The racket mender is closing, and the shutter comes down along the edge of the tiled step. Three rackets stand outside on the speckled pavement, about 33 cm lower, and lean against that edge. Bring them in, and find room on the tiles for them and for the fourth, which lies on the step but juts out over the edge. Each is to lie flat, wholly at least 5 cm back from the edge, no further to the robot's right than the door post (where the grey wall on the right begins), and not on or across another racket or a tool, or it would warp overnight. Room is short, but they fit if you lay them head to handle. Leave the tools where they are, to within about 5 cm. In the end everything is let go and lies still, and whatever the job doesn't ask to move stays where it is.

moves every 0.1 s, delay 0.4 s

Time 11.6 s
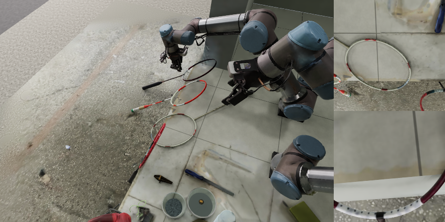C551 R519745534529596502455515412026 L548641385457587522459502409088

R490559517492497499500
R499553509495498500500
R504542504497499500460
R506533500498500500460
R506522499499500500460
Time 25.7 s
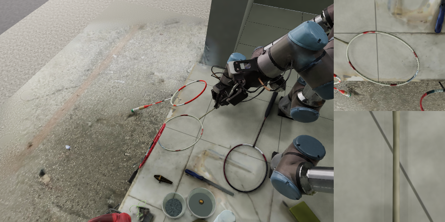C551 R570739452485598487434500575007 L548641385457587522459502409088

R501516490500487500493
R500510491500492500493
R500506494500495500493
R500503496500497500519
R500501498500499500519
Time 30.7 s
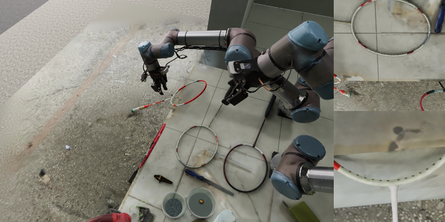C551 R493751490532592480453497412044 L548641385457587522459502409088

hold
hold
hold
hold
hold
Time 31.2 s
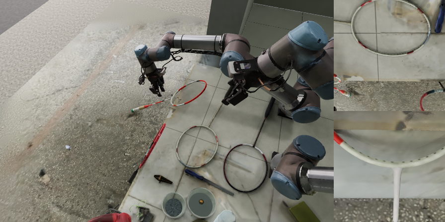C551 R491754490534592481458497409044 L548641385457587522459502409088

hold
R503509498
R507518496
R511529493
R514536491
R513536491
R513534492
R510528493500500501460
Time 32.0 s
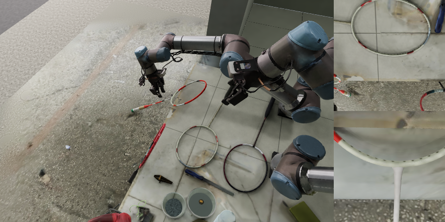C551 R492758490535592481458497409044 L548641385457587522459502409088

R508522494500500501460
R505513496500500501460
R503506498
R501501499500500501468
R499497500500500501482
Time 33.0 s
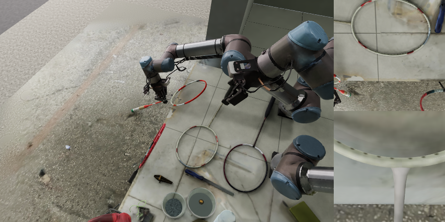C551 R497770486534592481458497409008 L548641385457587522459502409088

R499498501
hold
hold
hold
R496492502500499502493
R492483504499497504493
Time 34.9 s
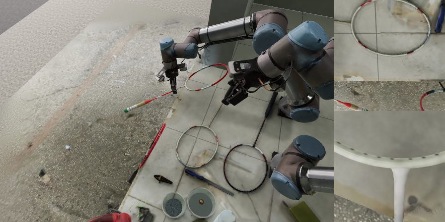C551 R517738478512597479505478403008 L548641385457587522459502409088

R607481453497470518493
R607487453498470517493
R607492453498470517493
R607499453499470516493
R607505453499470516493
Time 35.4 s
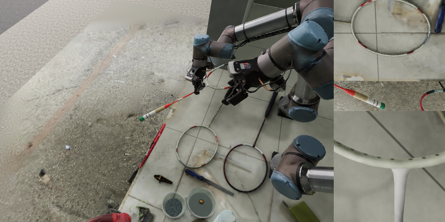C551 R548728465497597476539479410008 L548641385457587522459502409088

R602516456499472515493
R597525458500473515493
R581538467500477512493
R566549475500481510493
R547550484500486508493
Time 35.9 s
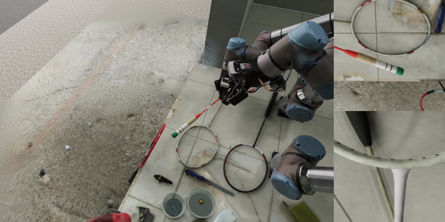C551 R580726451489596473568487428008 L548641385457587522459502409088

R533548490500490506493
R521539494499493504493
R514531497499496502493
R509521498
R505513499
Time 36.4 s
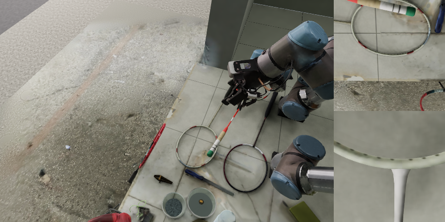C551 R601738442485594470583496444008 L548641385457587522459502409088

R503507499500499501519
R501504499500499500519
R501502499500500500519
R501501499500500500519
R501501499500500500510
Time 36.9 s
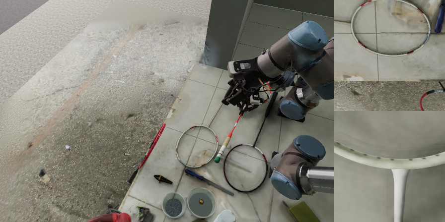C551 R604746442484594469585497447008 L548641385457587522459502409088

hold
hold
hold
hold
hold
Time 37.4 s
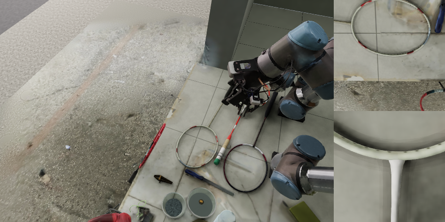C551 R604746442484594469585497447027 L548641385457587522459502409088

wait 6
R500488503 L489505502498500497460
R501476506 L478511505496500495460
R501457518502500499518 L458521509493500490460
R501443530503500498518 L441529512491500486490
R502429544505499496518 L424537515489500482467
R503420554507499495518 L412543517487500480483
R505413561508499495507 L405549517487500478500
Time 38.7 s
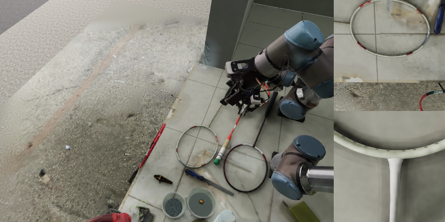C551 R604743442484594469585497447027 L545642385459589520459502409078

R506409565509500495500 L401552516486500477500
R507408566509500495500 L401557513487500476500
R508407567510500495500 L402561510487500476500
R509407567510500495500 L407568504488500475500
R509407567510500495500 L411574498488500475500
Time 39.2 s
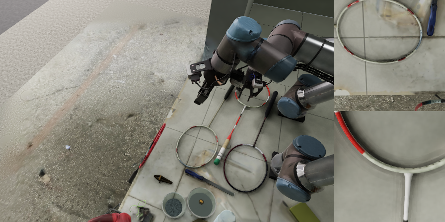C551 R605721457488596475585496447044 L521654391477597508459498409045

R510406567510500495500 L421583490489500475500
R510407567509500495500 L429589482489499475500
R510407567509500496500 L438595475490499476500
R511407567509500496500 L445598470490498476500
R510413564509500496500 L451601466491498477500
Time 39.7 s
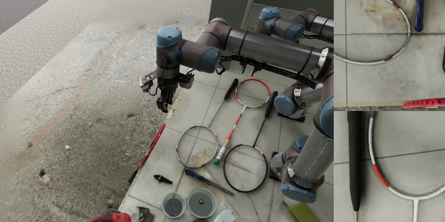C551 R607693477493599485585497447044 L492673393503600494458495409045

R510418560509500497500 L455602464491498478500
R509432550507500497500 L460598464492498479500
R508444541506500498500 L464593466493499481500
R505462528504500498500 L471578471494499484500
R503477518 L478565475495499487500
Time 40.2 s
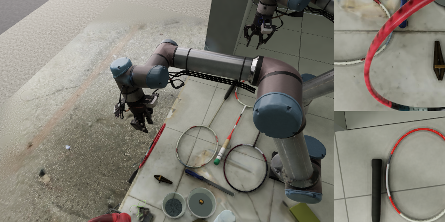C551 R610665497498600494585499447044 L475702385527595484459496409045

R502488510 L486545483496500491500
R501494506 L492529489498500495500
R501497503 L496516493499500497500
R501499502 L498508496
L499504498
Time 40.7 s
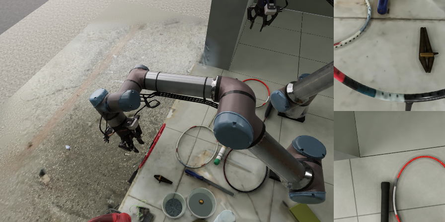C551 R612652507500600499585500447044 L465726377543587478459497409045

L499502499
hold
hold
hold
hold
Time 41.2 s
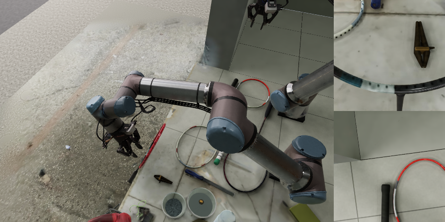C551 R612651508500600500585500447044 L464729375545586477459497409045

hold
L506513496
L513525493
L519537490
L522541488
L520538489500499501460
L518533490500499501460
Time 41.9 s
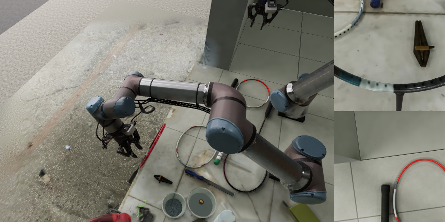C551 R612651508500600500585500447044 L465732375546586477459497409045

L512522493500499501460
L508512496
L504504498500500501466
L501499499500500501481
L500497500500500500493
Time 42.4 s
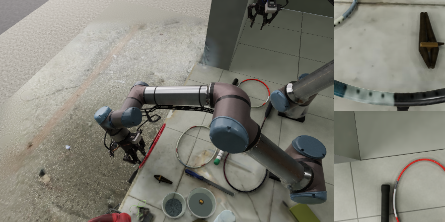C551 R612651508500600500585500447044 L470743372546586477460497409035

L500497500500500500493
L500497500500500500493
L500497500
L500498500
L500498500
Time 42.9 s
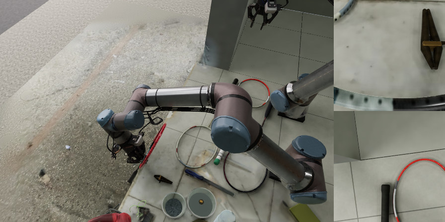C551 R612651508500600500585500447044 L471745371545586477460497408008

L500498500
hold
hold
hold
hold
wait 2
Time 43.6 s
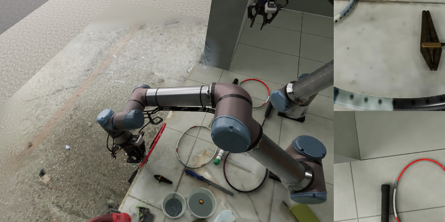C551 R612651508500600500585500447044 L471744371545586477460497408008

L499496508499498503493
L498492516498497505493
L498485532496493511493
L498480546495490515493
L504477560492486520493
L509475572491483524493
L520478579489480527493
L530481583488478528493
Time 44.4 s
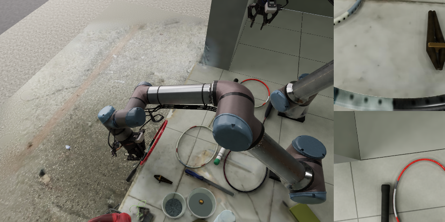C551 R612651508500600500585500447044 L471742376541588477464493407008

L539485583488476529493
L546488582488475530493
L552491581488475531493
L555492579488475531493
L558493578489476531493
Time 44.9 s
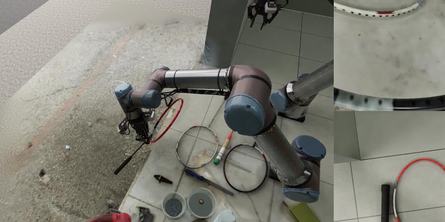C551 R612651508500600500585500447044 L476735398522594473487476404008

L559494577489476532493
L561495576490476532493
L562496575490476533493
L565498573491476533493
L567500573492476533493
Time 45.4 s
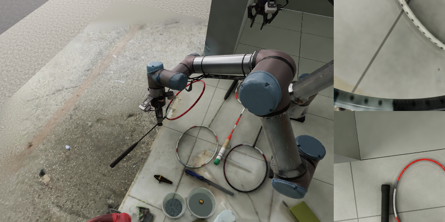C551 R612651508500600500585500447044 L492732422499593464521465409008

L571504571493476533493
L574507571493476533493
L578516569495476532493
L581524567497477530493
L576529560500480526493
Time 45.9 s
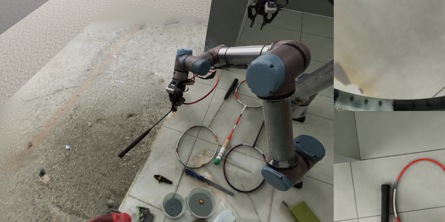C551 R612651508500600500585500447044 L512732444479585452555470422008

L570533552501483522493
L558532540502487517493
L548530530502491513493
L537525521502494509493
L528520515502496506493
